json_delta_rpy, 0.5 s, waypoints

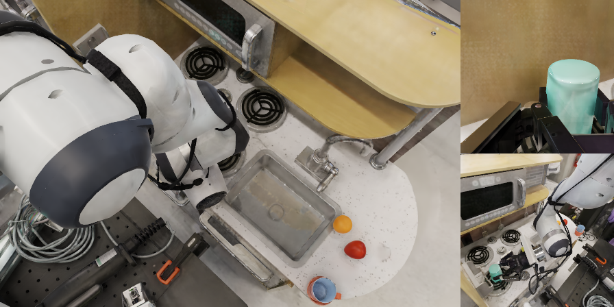R 557 229 133, 34 91 -24, 93 -36 -1, 45. Camera 332 -240 960, 26 26 -93, 70 -71 0

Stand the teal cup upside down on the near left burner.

{"arm": {"position": {"x": -4.6, "y": -3.7, "z": -14.2}, "rotation": {"roll": 0.1, "pitch": 0.1, "yaw": -0.4}, "grip": 0.05}}
